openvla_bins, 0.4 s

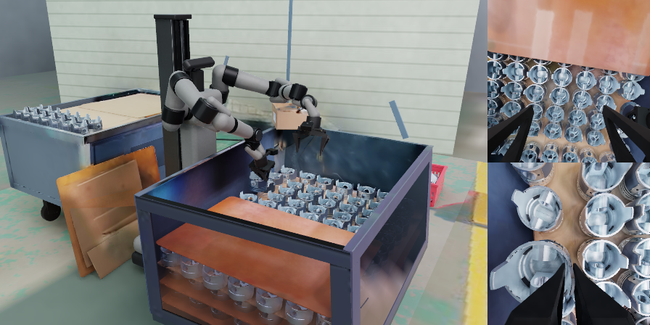R 98 74 1928, 22 77 60, 80 21 -56, 10. L 256 -44 1676, -14 99 5, -92 -15 37, 89. Camera 866, 0 -94 -34

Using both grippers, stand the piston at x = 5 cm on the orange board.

118 84 65 157 138 108 0 128 128 128 128 128 128 253
